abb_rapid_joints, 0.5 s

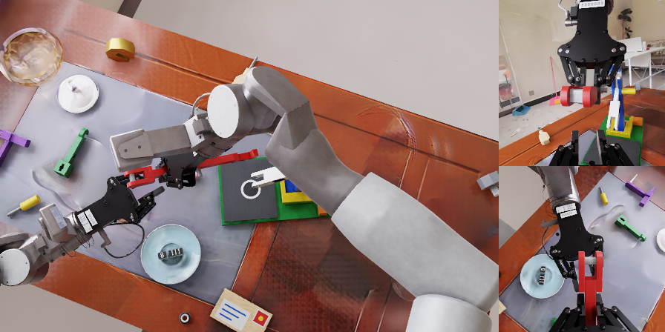R joints 84 1 -91 -69 30 19 66, 351 189 230, -26 47 -84, 79 61 9, 12. L joints 17 70 45 -103 -27 -53 13, 338 210 182, 77 -63 11, -62 -77 -11, 23. Camera 149 -37 1093, 29 11 -95, 35 -94 0
T_ROB_R: MoveAbsJ [83.8,1.3,-90.9,-68.8,29.9,19.0,66.4], vmax, fine, tool0;
T_ROB_R: g_MoveTo 12.0;
T_ROB_L: MoveAbsJ [17.3,69.8,44.6,-103.2,-27.1,-52.8,13.2], vmax, fine, tool0;
T_ROB_L: g_MoveTo 22.7;

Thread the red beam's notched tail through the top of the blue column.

T_ROB_R: MoveAbsJ [88.6,-3.9,-99.3,-64.2,28.9,35.5,66.0], vmax, fine, tool0;
T_ROB_R: g_MoveTo 0.0;
T_ROB_L: MoveAbsJ [17.3,69.8,44.5,-103.2,-27.0,-52.8,13.4], vmax, fine, tool0;
T_ROB_L: g_MoveTo 23.1;
